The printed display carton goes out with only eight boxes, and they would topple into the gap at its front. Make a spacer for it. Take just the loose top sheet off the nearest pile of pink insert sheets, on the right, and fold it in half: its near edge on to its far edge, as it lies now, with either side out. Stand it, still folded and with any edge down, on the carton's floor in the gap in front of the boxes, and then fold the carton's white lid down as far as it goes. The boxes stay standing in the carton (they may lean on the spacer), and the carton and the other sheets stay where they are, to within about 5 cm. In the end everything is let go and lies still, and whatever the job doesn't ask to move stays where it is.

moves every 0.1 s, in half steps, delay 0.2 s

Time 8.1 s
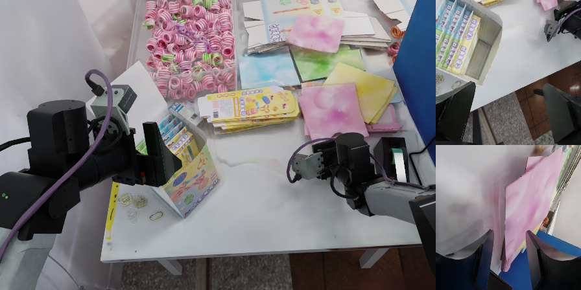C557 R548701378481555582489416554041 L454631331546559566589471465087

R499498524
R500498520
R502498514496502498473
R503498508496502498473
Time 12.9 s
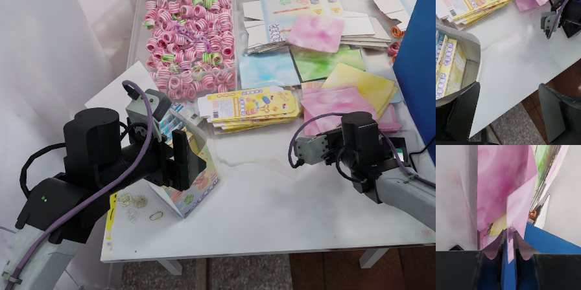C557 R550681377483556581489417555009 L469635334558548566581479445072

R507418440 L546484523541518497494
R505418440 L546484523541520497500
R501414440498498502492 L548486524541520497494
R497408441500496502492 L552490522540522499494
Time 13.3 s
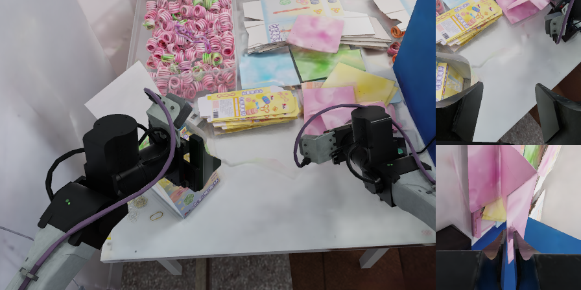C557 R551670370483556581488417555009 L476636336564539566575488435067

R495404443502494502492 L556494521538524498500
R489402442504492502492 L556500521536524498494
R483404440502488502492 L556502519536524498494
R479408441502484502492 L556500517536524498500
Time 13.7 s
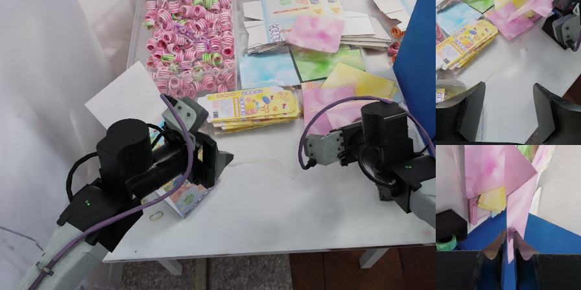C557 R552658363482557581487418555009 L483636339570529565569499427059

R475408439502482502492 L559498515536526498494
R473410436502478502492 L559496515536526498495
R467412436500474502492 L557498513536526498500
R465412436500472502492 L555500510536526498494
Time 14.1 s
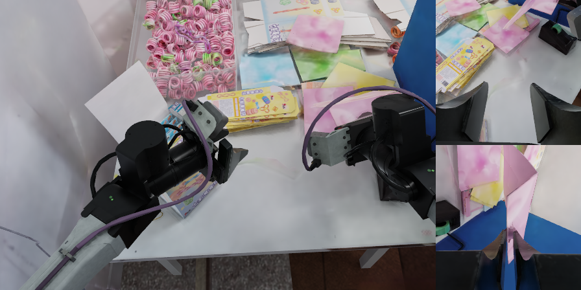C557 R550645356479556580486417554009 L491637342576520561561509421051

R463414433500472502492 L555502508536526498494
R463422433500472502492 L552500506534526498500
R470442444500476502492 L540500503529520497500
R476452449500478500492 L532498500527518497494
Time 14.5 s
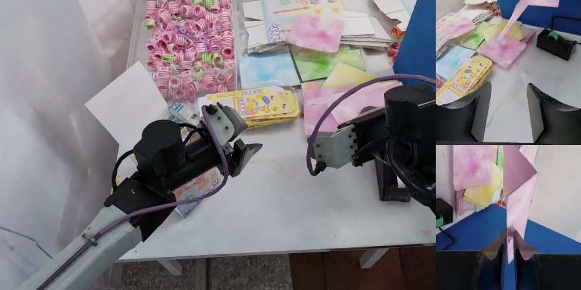C557 R546632350472555578481417552009 L499637345583513555552520417046

R477456453500480500492 L528500499525516497494
R475454455502480502492 L528504499520516498500
R477452457504482502492 L525510497518514500500
R480456461504484504492 L521510496516514500500
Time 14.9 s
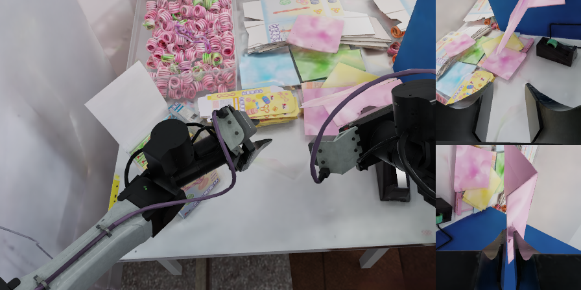C557 R544626345468557576478418552009 L504637347586507550547528416040

R482460464504484504492 L517506494514512500500
R484462466505486505492 L517506496512512499500
R482464466506486503492 L515508496512510499500
R482462466506486503492 L517508496512510499500
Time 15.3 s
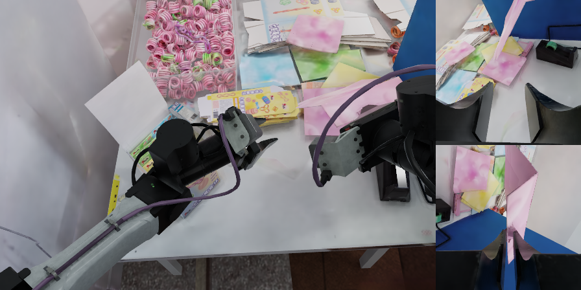C557 R543624344466557575477418552009 L506637347588505548544531416040

R484458468505486505492 L515506496512510499500
R487464472505488505492 L511504493510508499500
R489472475505488505492 L507504495508506499500
R489478477504488502492 L507502493506506499500
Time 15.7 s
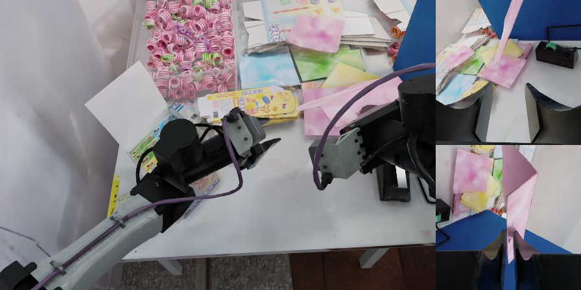C557 R542621342465557574476418551009 L507638347589504546542533416040

R489478477506488503492 L505504495506506499500
R488478479505490505492 L505506495506506501500
R488476481505490505492 L505508495504504500500
R490480483505490505492 L502510496
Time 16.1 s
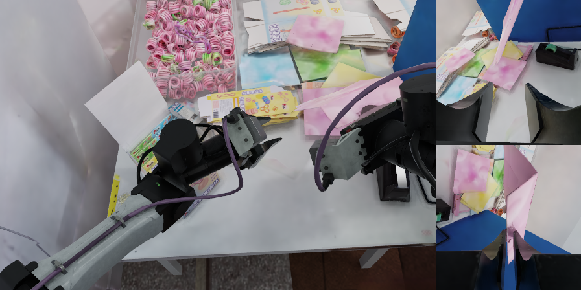C557 R542621341464557574475418551009 L508637347589502545541535416040

R493488487504494502492 L500510498
R495496493 L500506500
R496502500
R498508504
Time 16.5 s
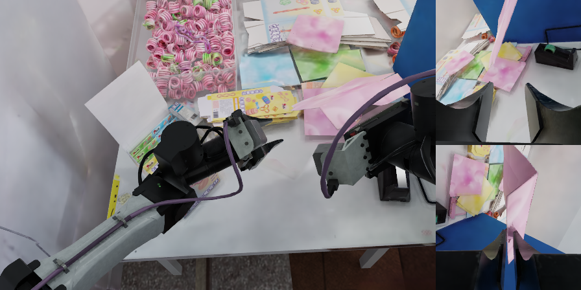C557 R541618339460554574475416548009 L508638347590502544540536416040

R502508504
R502508504
R502506504
R502506504
R502506504
R502506504
R502506504
R500506504
R500506504
R500506502
R502506502
R500506502
R500506502
R502504502
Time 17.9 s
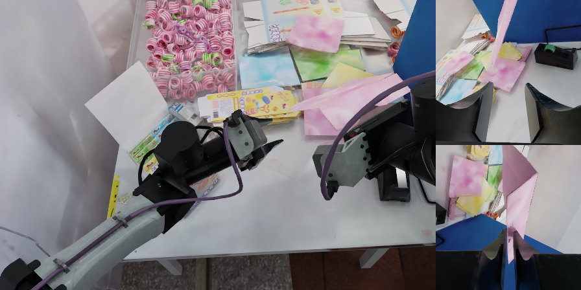C557 R541618338460554574475416548009 L508638347590502544540536416040

hold
hold
hold
hold
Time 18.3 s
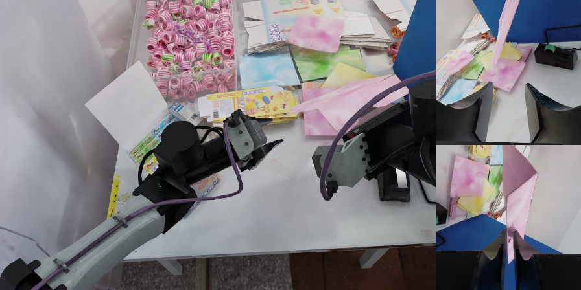C557 R541619339460555573474416548009 L508638347590502544540536416040

L520496518507500505500
L536490534513500508500
L538482537515500506500
L538466533518500504500
L531458528518498502500
L533458528518498502500
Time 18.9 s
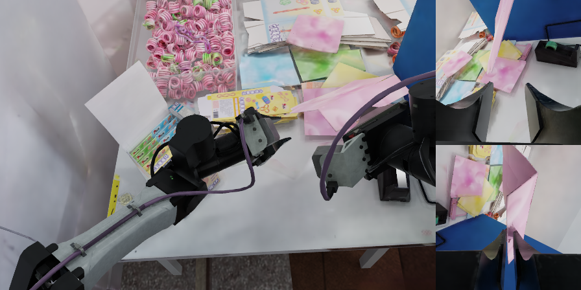C557 R541619339460555573474416548009 L514641351591505542537540416040

L525468525514498502500
L520476520510496501494
L518476518506496501494
L518474516506498501500
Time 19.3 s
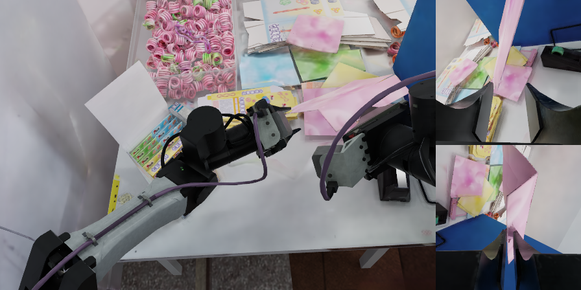C557 R541619339460555573474416548009 L518639354591503542536545418038

L518472516506498499500
L518474514506498499500
L518476514
L515474512
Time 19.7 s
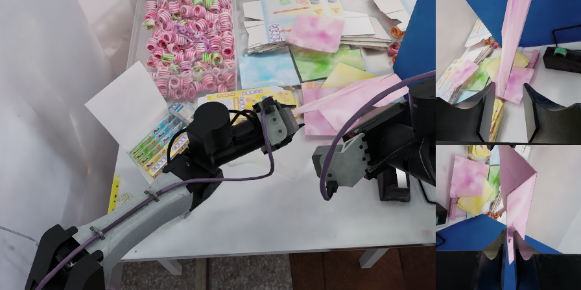C557 R541618339460554574474416548009 L521639356591504542536545418035

L509474509504496498479
L505474507504496498479
L503474506504496498488
L503474506
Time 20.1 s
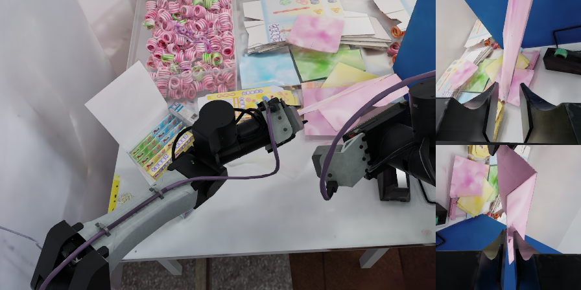C557 R541618339460554574474416548009 L522639356591504542536546419015

L503472506
L503476506
L502488504
hold
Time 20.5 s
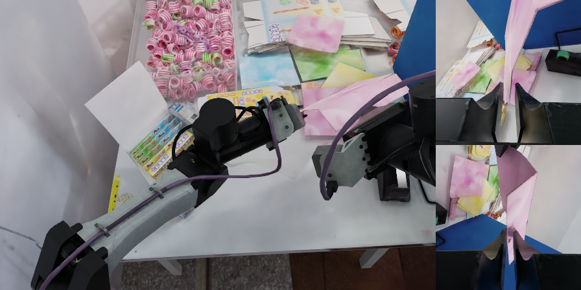C557 R541618339460554574474416548009 L523636357590502543537547420014

L500504500
hold
hold
L500502500500502500495
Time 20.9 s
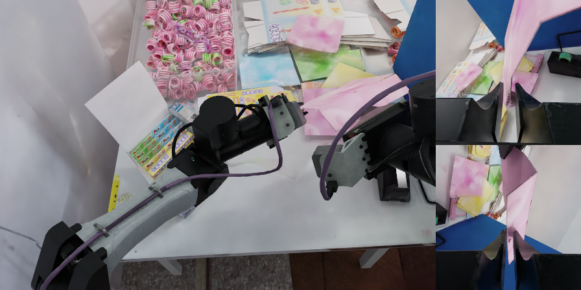C557 R541618339460554574474416548009 L523636357590502543537547420014

L500502500500500500495
hold
hold
hold
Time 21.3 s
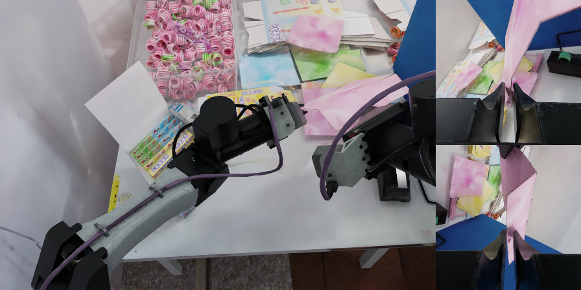C557 R541618339460554574474416548009 L523636357590503543537547420010

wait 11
L500500500500500500490
L500500500500500500490
L500500500500500500492
L500500500500500500492
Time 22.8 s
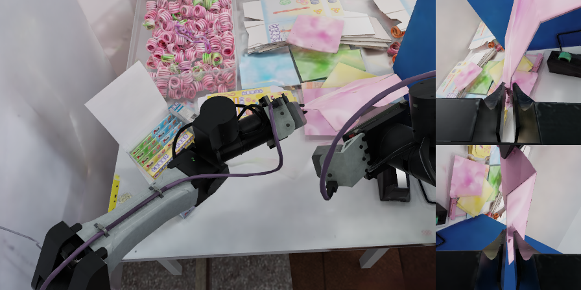C557 R541618339460554574474416548009 L523636357590503543537547420008

L500500500500500500492
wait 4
L500500498485500492492
L503498494472500485492
L503498492458500479492
L503496490450500476492
L503494490447500474492
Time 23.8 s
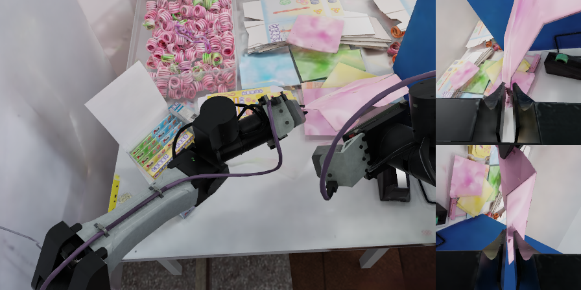C557 R541618339460554574474416548009 L523636356590502543539539417008

L503490490445502473492
L505486489443502471492
L505484489443500471492
L503484488441500471492
